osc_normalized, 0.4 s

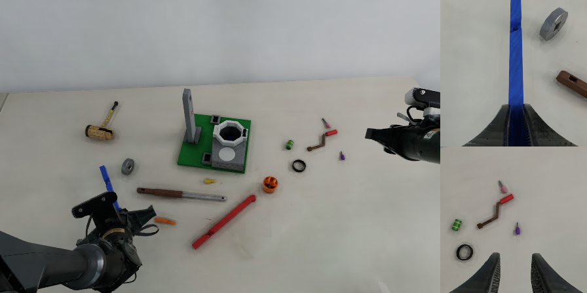R 334 -347 219, 64 -5 -76, -22 -97 -12, 28. L 263 250 61, 68 27 -68, 41 -91 4, 11. Camera -2 27 714, 56 -3 -83, -5 -100 0

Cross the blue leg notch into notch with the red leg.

[0.022, 0.268, 0.009, 0.266, 0.074, 0.028, 0.44, -0.010, -0.141, 0.169, -0.264, -0.126, 0.063, 1.00]
